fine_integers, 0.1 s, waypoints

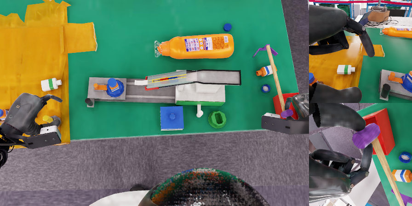R 324 -427 114, 2 1 -100, 100 4 2, 20, tips 27 128 106, 34 123 150, 23 95 76, -2 102 77, -25 106 74. L 326 301 182, 22 -57 -79, -93 12 -34, 51, tips 49 -116 124, 49 -143 150, 20 -97 66, 0 -104 68, -17 -108 66. Camera 145 9 985, 24 0 -97, -1 -100 0
32437,-42692,11435,21768,22566,312,1973,2672,12761,10621,3378,12314,15015,2272,9540,7577,-243,10162,7740,-2475,10560,7397,32622,30073,18156,17410,-22014,9093,5139,4899,-11595,12423,4928,-14277,15021,2028,-9739,6597,20,-10434,6754,-1650,-10828,6567

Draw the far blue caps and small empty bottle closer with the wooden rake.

44084,-43753,11088,18870,24822,501,1347,2672,12749,10662,3377,12304,15009,2272,9541,7576,-243,10163,7738,-2475,10560,7397,32612,30059,18211,17454,-21956,9162,5019,4906,-11566,12452,4935,-14327,15031,2028,-9739,6598,20,-10435,6753,-1650,-10828,6567
